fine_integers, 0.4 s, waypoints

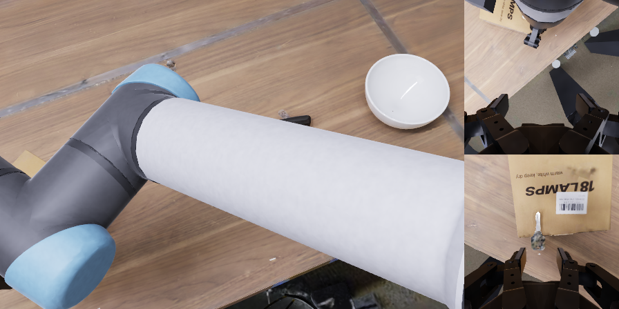R 416 163 141, 0 0 -100, 47 -88 0, 41. L 323 251 305, -4 0 -100, -66 -75 2, 85. Camera 149 15 802, 41 -18 -89, -40 -92 0
41597,16258,14143,30487,7550,-81,4084,32343,25085,30518,29319,-10970,-583,8493

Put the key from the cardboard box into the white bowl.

41073,16594,10180,30371,7778,-74,4120,32335,25088,30505,29319,-10970,-588,8494
